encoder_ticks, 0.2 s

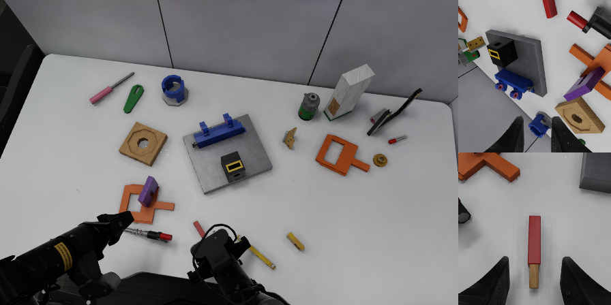R joints 69 109 -35 43 -27 -22, 208 20 46, 52 47 -71, 67 -74 0, 38. L joints -41 44 -25 15 29 100, 199 175 208, 62 -37 -69, -28 72 -63, 20. Camera 101 -46 870, 38 6 -92, 16 -99 0
2835,3291,1645,2541,1742,1797,38,1583,2550,1759,2224,2377,3186,20

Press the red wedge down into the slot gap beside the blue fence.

2825,3326,1622,2507,1734,1824,39,1582,2550,1759,2224,2377,3184,19
